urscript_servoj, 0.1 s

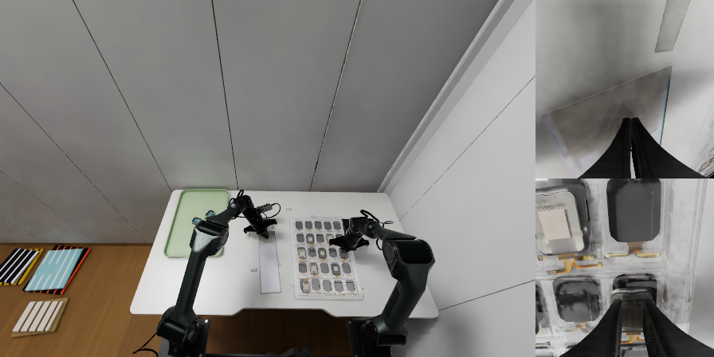R joints 1 114 -58 -3 40 5, 322 -299 34, 0 0 -100, -1 -100 0, 14. L joints -18 144 -105 -35 65 -1, 390 47 17, -25 -47 -85, 6 -88 47, 0. Camera -78 52 977, 65 0 -76, 1 -100 1
servoj([0.0250, 1.9813, -1.0037, -0.0497, 0.6982, 0.0893]) # right
rq_move(218) # right
servoj([-0.3196, 2.5130, -1.8370, -0.6065, 1.1425, -0.0156]) # left
rq_move(255) # left

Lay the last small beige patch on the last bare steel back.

servoj([0.0258, 1.9982, -1.0018, -0.0519, 0.6958, 0.0927]) # right
rq_move(229) # right
servoj([-0.3186, 2.5332, -1.8309, -0.5896, 1.1350, -0.0242]) # left
